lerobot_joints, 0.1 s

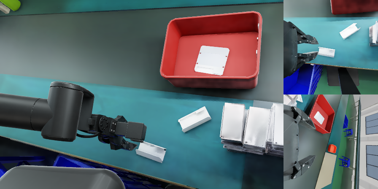R joints 3 -20 -19 -138 -3 77 36, 483 -324 208, 78 23 -59, 28 -96 -1, 108. L joints 82 127 56 -141 59 68 -6, 253 203 71, 0 -3 -100, -100 5 0, 35. Camera 145 -202 854, 28 44 -85, 14 -90 -41
{"right_j1.pos": 2.9, "right_j2.pos": -19.8, "right_j3.pos": -18.7, "right_j4.pos": -138.3, "right_j5.pos": -3.0, "right_j6.pos": 77.4, "right_j7.pos": 35.9, "right_grip.pos": 100, "left_j1.pos": 81.6, "left_j2.pos": 126.6, "left_j3.pos": 55.9, "left_j4.pos": -140.5, "left_j5.pos": 58.8, "left_j6.pos": 68.2, "left_j7.pos": -6.4, "left_grip.pos": 32}

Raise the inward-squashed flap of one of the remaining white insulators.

{"right_j1.pos": 2.9, "right_j2.pos": -19.8, "right_j3.pos": -18.7, "right_j4.pos": -138.3, "right_j5.pos": -3.0, "right_j6.pos": 77.4, "right_j7.pos": 35.9, "right_grip.pos": 100, "left_j1.pos": 80.3, "left_j2.pos": 126.9, "left_j3.pos": 52.5, "left_j4.pos": -142.1, "left_j5.pos": 56.6, "left_j6.pos": 67.8, "left_j7.pos": -6.5, "left_grip.pos": 28}
